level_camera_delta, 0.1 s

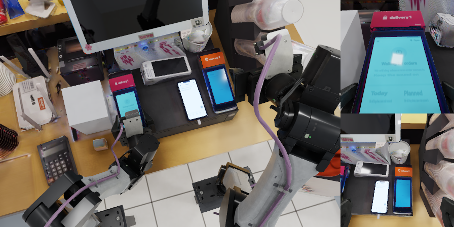R 179 504 292, -25 57 79, 95 0 30, 89. L -132 834 298, -27 25 93, 96 1 28, 82. Camera 963, 0 94 35, 100 0 0

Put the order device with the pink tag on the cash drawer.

R500500500500500500501 L499502499499500500497
